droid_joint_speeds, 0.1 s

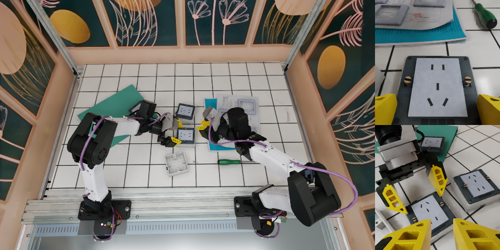R joints 27 72 34 8 -29 -15, 291 -83 144, 48 75 -45, 84 -54 -1, 20. L joints -25 113 56 2 57 49, 307 11 49, -6 -89 -45, -100 6 1, 74. Camera -142 -20 933, 49 -1 -87, -2 -100 0

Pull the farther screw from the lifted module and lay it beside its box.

[0.00, 0.00, 0.00, 0.00, 0.00, 0.00, 0.78, 0.00, 0.01, -0.07, 0.02, -0.07, -0.04, 0.20]
